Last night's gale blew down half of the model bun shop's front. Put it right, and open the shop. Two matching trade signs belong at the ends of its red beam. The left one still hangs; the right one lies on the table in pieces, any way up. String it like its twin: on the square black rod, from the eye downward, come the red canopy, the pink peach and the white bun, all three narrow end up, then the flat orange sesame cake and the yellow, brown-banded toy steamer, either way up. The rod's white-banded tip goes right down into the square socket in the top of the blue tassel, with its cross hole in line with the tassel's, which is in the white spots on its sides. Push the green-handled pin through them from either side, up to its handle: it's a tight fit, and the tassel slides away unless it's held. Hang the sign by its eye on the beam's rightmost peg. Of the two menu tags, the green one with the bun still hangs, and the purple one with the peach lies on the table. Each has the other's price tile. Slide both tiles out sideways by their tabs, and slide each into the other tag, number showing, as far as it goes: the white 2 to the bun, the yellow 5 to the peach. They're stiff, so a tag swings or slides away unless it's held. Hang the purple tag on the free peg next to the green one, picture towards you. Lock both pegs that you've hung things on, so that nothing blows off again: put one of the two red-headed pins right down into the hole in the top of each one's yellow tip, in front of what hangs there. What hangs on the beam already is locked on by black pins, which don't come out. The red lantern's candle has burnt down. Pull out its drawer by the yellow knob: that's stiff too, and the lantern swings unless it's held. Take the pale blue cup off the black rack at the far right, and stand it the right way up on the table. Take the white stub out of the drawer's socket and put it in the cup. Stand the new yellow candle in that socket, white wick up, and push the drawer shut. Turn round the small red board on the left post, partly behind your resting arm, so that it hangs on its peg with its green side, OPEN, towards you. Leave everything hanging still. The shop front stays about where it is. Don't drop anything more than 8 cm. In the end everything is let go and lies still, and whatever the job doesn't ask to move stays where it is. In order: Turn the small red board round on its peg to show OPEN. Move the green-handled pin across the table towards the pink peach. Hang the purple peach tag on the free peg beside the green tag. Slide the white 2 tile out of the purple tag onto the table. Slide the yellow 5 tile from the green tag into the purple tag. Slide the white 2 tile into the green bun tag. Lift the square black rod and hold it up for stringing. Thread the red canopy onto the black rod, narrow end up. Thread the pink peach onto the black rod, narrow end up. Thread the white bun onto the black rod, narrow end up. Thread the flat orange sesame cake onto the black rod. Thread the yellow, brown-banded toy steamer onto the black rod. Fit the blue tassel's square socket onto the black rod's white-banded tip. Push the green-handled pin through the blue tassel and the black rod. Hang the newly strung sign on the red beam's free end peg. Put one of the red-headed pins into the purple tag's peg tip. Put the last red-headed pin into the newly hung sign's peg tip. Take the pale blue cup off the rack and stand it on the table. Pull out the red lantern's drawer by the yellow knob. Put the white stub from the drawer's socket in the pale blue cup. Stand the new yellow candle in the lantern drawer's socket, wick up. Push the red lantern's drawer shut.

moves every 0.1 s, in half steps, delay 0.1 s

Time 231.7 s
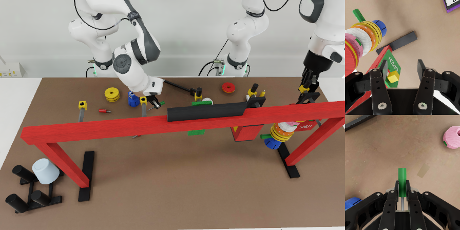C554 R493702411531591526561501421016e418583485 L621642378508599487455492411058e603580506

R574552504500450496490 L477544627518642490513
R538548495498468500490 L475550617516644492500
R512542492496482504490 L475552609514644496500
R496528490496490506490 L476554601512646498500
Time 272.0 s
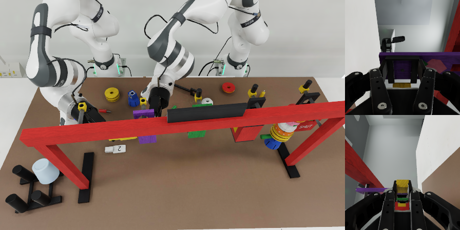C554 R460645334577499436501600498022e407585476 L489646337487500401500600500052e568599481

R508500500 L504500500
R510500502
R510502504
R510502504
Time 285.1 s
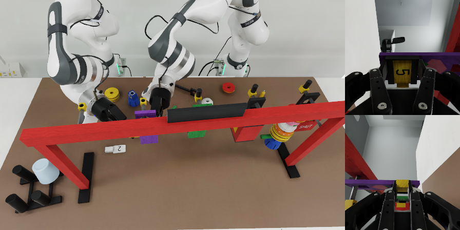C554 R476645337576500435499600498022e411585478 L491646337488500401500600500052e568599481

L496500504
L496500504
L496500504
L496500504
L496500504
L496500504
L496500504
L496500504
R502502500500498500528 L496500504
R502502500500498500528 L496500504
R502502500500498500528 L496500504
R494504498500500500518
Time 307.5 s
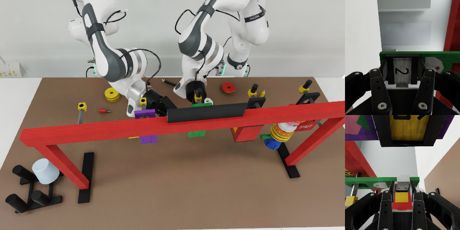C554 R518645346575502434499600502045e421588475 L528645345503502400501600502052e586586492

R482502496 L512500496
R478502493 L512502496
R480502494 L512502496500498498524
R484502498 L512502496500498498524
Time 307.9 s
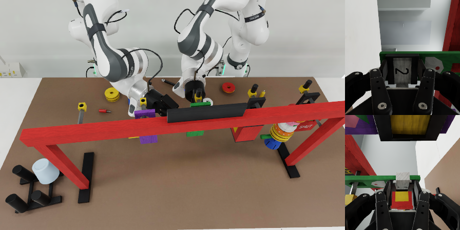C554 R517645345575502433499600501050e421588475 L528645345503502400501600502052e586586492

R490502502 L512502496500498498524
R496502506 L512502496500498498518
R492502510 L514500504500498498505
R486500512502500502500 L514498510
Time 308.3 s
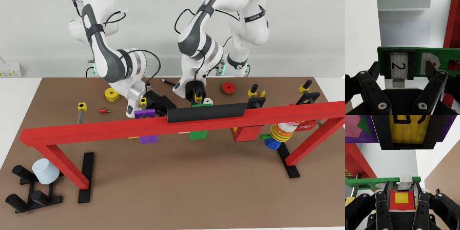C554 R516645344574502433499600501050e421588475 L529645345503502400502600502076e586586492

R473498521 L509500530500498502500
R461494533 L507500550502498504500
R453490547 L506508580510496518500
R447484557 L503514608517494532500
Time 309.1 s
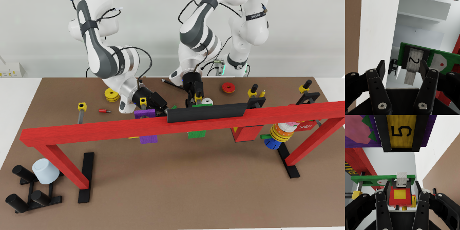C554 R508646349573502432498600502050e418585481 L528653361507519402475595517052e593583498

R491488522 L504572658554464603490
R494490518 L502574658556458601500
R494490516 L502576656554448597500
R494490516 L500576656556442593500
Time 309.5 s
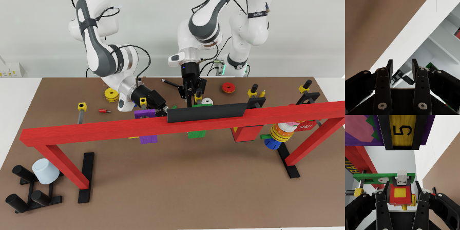C554 R507646351573502432498600501050e417584482 L527665381508549413429564530034e603581504

R496490512 L500576656554434589500
R498494510 L498574656554428583500
R500498504 L498574656554420577500e543498533
L498574656556414569500e537500529
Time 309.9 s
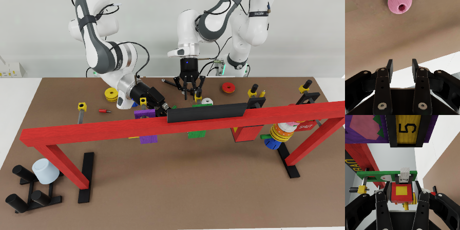C554 R506645353574502433498600501050e416583484 L526678402506575434403520513034e608580507

R502504496 L500572654555408559500
R502504496 L506572648555404551500
R502502496 L508572648555400541500
R502502496 L506570652557398535500
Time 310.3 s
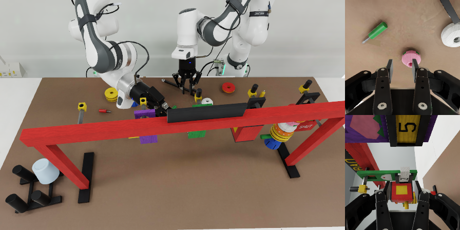C554 R506645353574503433498600502050e416583485 L524690422504593462405491469034e609580509

R502502496 L505564642553404525500
R502502496 L503558630550410519500
R502502496 L504544600540430513500
R502502496 L502534576530446507500
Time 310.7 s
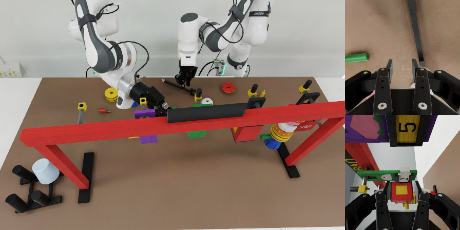C554 R506645353574503433498600502050e416583485 L524700441501599490431494428034e609580509

R502502496 L503520548518466502500
R502502496 L501510532512480500500
R502502496 L501506522508488500500
R502502496 L502504518506492500500
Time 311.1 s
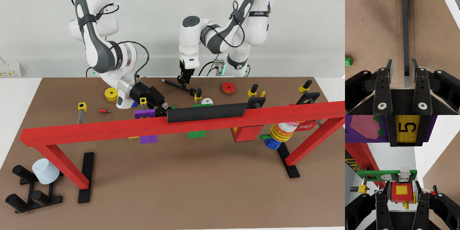C554 R506645353574503433498600502050e416583485 L524703447500600498443498418034e609580509

R502502496 L502504518506492498500
R502502496 L500504518506492498500
R502502496 L500504516504494498500
R502502496 L500502510
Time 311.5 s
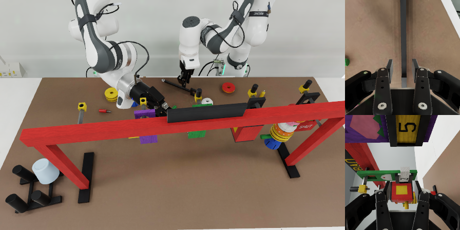C554 R506645353574503433498600502050e416583485 L524704448500600500445500416034e609580509

R502502496
R502502496
R502500496
hold
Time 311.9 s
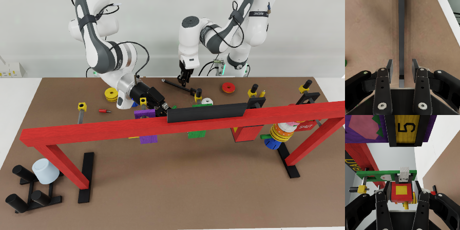C554 R506645353574503433498600502050e416583485 L524704449500600501446501416034e609580509

hold
hold
hold
hold
R496512510500500500520 L500508500
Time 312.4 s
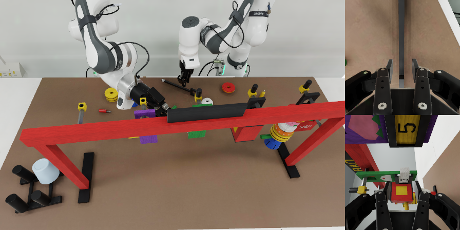C554 R506645353574503433498600502050e416583484 L524704449500600501446501416034e609580509

R494522520500500500520 L500514502
R483552544500500498518 L500532500
R474576567 L498548498
R464602593498500492500 L494554494
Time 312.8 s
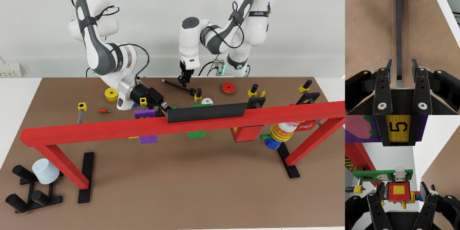C554 R506649355575504434498600504070e416583484 L525705450501600501446502416034e609580508

R451614609498502486500 L492554492
R445608609498504482500 L490542490
R441596603498506480500 L490530490
R448568579496508482500 L490520492
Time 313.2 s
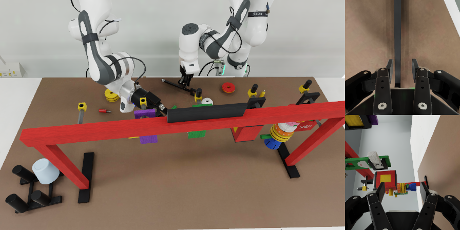C554 R503667368577502437504600507070e416583484 L525712450502600502448502415034e605580507

R455546557496508486500 L490514492498504504500
R465520529494510492500 L490510492498504506500
R474504511494510496500 L492508492498504506500
R480496502492510498500 L492508494498504504500
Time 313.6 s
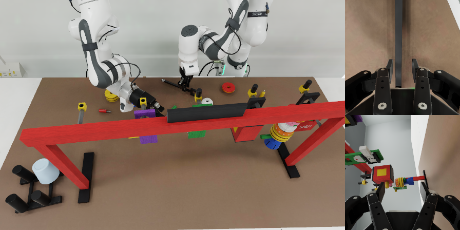C554 R499676377578498437510599509070e416583483 L525713450502600501448502415034e603580506

R482492500492510498500 L492506494498504504500
R482494500492510498500 L492506494498506504466
R480494500492510500500 L494508494498504504466
R484498502494508500500 L496506496500504502468
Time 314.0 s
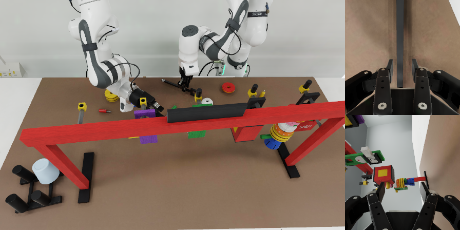C554 R499675377576496436511599508070e416583483 L524714449500600501447501415026e603580506

R488498504 L498504498500502500483
R492496504 L500502498500502500490
R496494502 L500502498500500500490
R498492502 L500492498500500500490
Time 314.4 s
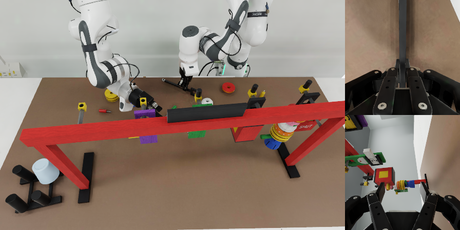C554 R497676377575495434511599505070e416583483 L524714449500600501446500416010e603580506

R498492502 L500482498
R500492502 L498464492500506498490
R500492502 L498444486500512498490
R500494502 L495424460502534496490
R500496502 L494406436504554494490
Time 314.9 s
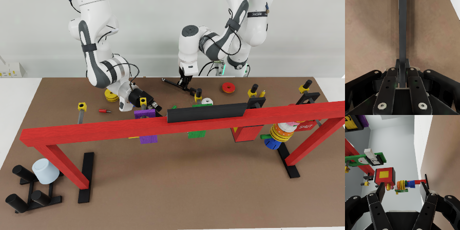C554 R497675377575495434511599505070e416583484 L523712447500600501441501419010e603580506

L492402406508580492490
L494420420506566494490
L488430406508578492490
L488456430506560492490
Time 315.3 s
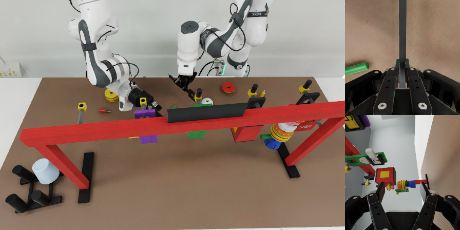C554 R497675377575494434511599504070e415583484 L523699435501600503416502446010e602581504

L482456412508576488490
L486466428506560488491
L482456406508576488491
L486462422508560490491
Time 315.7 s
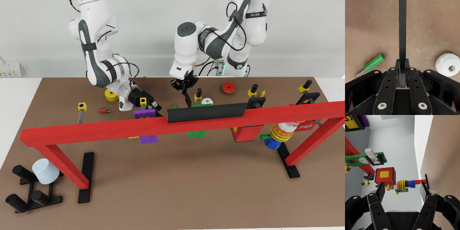C554 R497675377575495433511599505070e415583484 L521695425504600504403505476010e596582501

L486452402512576490491
L492458420510560490490
L490450398512576490491
L494458418510558492491
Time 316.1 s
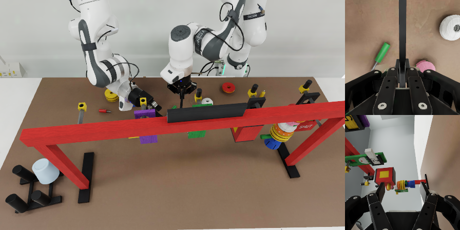C554 R497675377574495433511599505070e415583484 L518690412509599506402508518010e585585496

L490450398514576492491
L494460418512558492491
L489448396516578492491
L490460420514558494491e452548433
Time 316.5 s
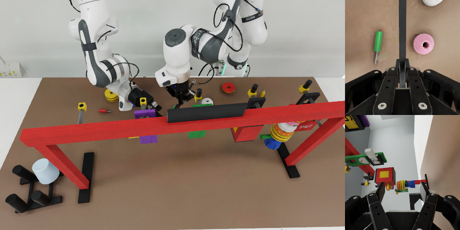C554 R497675377574495433511599505070e415583484 L517685401512599507413507549010e578589491

L488454408516568494491e450562417
L488450398520576494491
L492450406518568494491
L494456416514554494491
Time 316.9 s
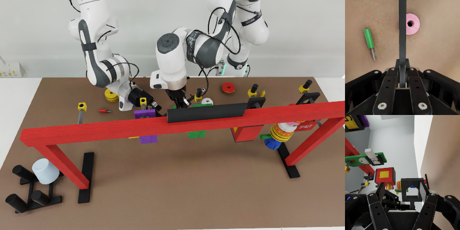C554 R497675377574495433511599505070e415583484 L515679387517598509442502581010e571598481

L495470446510530496491
L499478470506514496491
L502480486504504496491
L508478494
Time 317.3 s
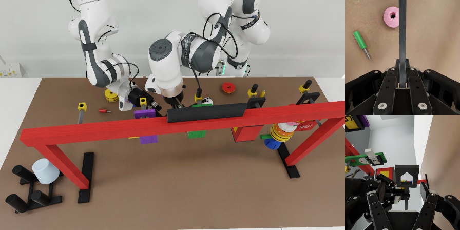C554 R497675377574495433511599505070e415583484 L513678381519598509454501589010e566604474

L512476498
L514478498
L514482496
L510488496
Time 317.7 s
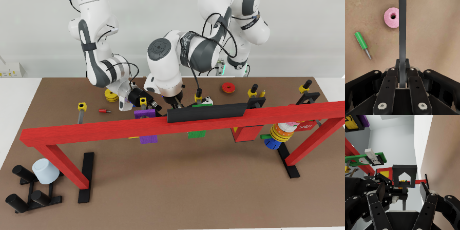C554 R497675377574495433511599505070e415583484 L513676381519598510454500589010e566605473

L506496496
hold
hold
hold
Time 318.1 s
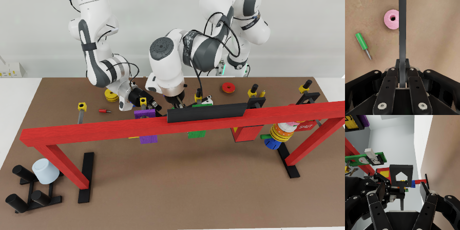C554 R497675377575495434511599505070e415583484 L514675380519598511454499589010e567605472

hold
hold
hold
hold
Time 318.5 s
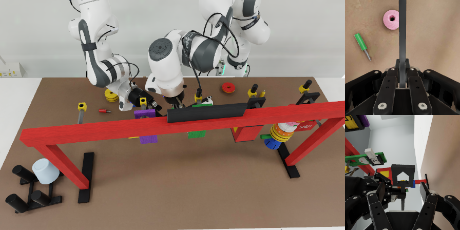C554 R497675377575495434511599505070e415583484 L514676380520597511454499589010e567606472

hold
hold
hold
R506500494
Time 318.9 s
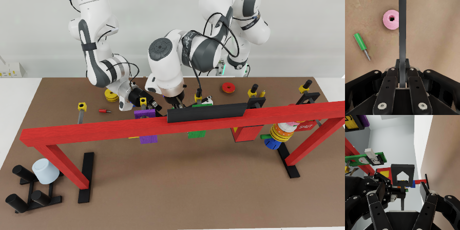C554 R497675377575495434511599505070e415583484 L514675380520597511453500589010e567606472

R514500488
R527500477502500500500
R537504469
R537508465504502500500
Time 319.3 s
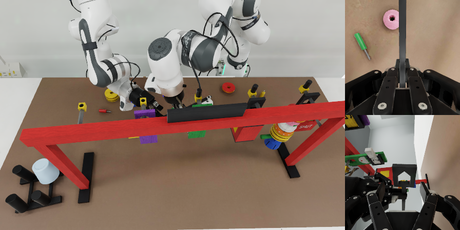C554 R499674376575495434511599505070e416583484 L514675380520597511453500588010e566606472

R535514465
R527520469
R521524472
R513526476
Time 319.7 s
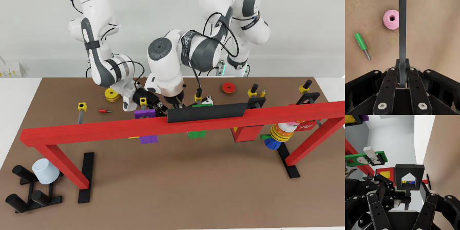C554 R503672374575496434511599506070e417583483 L514675380520597511453500588010e566606472

R508526480
R504524482
R504522484
R504520486500502500460
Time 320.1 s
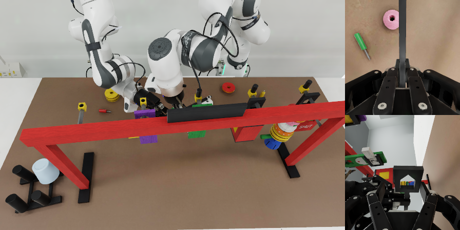C554 R504673373575496434511599506070e417584482 L514675380520597511453500588010e566606472

R504520486500502500460
R504514490500502500460
R504506492498502500460
R500502494498502502460 L496500506
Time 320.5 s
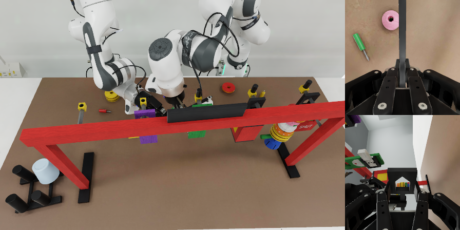C554 R505675372574497433511599508046e418585480 L515675379521597510453501588010e566606472

R498502496498502502460 L494500508
R496502498498500502460 L492500508502502502520
R496502498 L492498508502502502520
R496502498 L492498508502502502520
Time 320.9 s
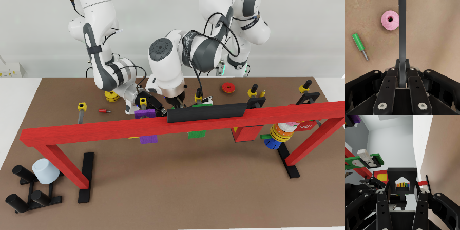C554 R505675371574497433511599507046e418585480 L515675379521597510453501588015e566606472

L496498506502500502510
R496496500 L502492500
R496494500 L506484496502500502500
R496494500 L502466496
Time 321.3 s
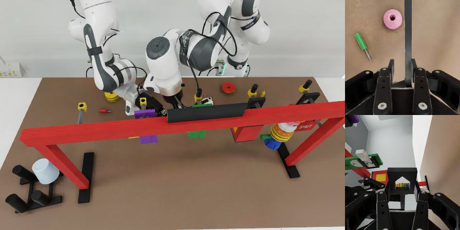C554 R505676371574497433510599507046e418585479 L513675381521597510454501589030e566606473

R496494502 L500448496
R496496502 L512428508504498500500
R498496504 L522418521
R500496506 L553424547506496496540
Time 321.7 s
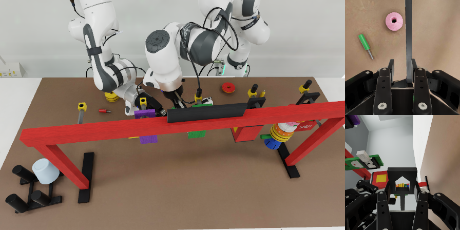C554 R504675370574497433511599507046e418585479 L514669382521597511454500589030e567605473

R500496506 L580434570506494492540
R502496506 L612458599508492488540
R502496506 L633482623508492486540
R502496506 L645512642508490486534
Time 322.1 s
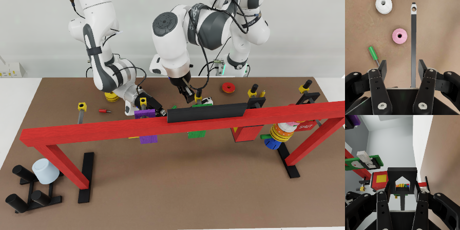C554 R504675370574497433511599507046e418585479 L522659390524596514452499588060e572598479

R502496506 L648534650508490486522
R502496506 L644558648506492488509
R502496506 L641572643504492490500
R502496506 L635588637502492490500
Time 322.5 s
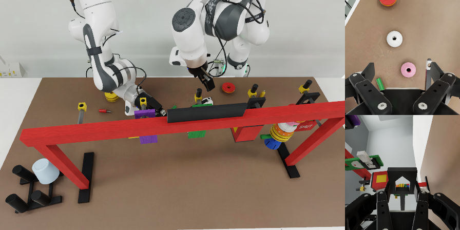C554 R504675370574497433511599507046e418585479 L542662410531592522448497585088e587586492

R500496506 L631594631502492490500
R500496506 L623604625500494490500
R500496504 L617610617500494492500
R498498504 L609618609498496492500
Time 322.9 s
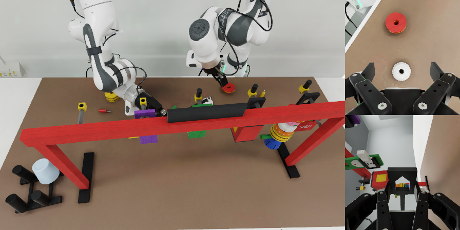C554 R505675371574496433510599506046e418585479 L562678431537588528444497583088e603581503

R498500504 L606624601498494494500
R498500504 L594620586496494496500
R498500504 L582614572496494496500e539498537
L563586550494496498500e525500529
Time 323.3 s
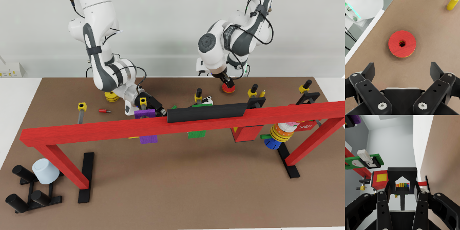C554 R504675371574497433510599506046e418585479 L574694445541586531443497582088e610580508

L545560531494496498500
L526530511492498500500
L514508496490498500500
L508498488490500502500
